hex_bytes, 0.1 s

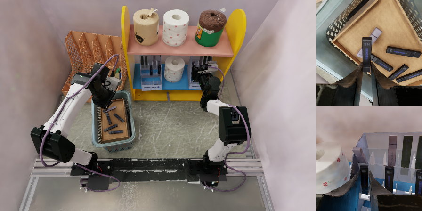R 229 718 675, -25 -15 96, 95 15 27, 13. L -239 750 431, 12 96 26, 87 3 -49, 12. Camera 951, 3 86 51, 100 -3 0

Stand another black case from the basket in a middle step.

800800800800800800FFF8008008008067FB801FFF
